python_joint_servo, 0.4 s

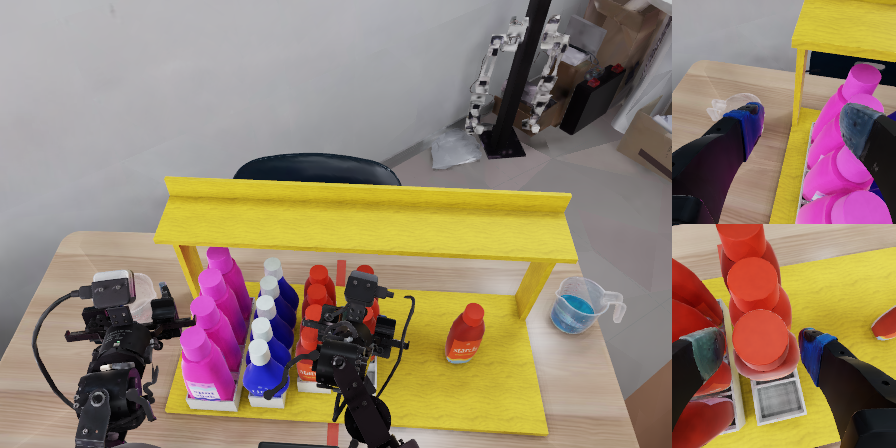R joints 13 -9 -29 92 -14 -42 -50, 371 -45 183, 76 -16 -63, -20 -98 1, 47. L joints 11 -28 -20 128 -29 12 43, 322 280 312, 93 18 -31, 19 -98 0, 49. Camera -79 -25 940, 65 4 -76, 5 -100 0
right.servo_j([0.227, -0.150, -0.510, 1.607, -0.246, -0.727, -0.879])
right.gripper.move(0.047)
left.servo_j([0.185, -0.493, -0.345, 2.226, -0.497, 0.218, 0.746])
left.gripper.move(0.049)

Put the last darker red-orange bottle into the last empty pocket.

right.servo_j([0.114, -0.058, -0.528, 1.800, -0.212, -0.635, -0.915])
right.gripper.move(0.048)
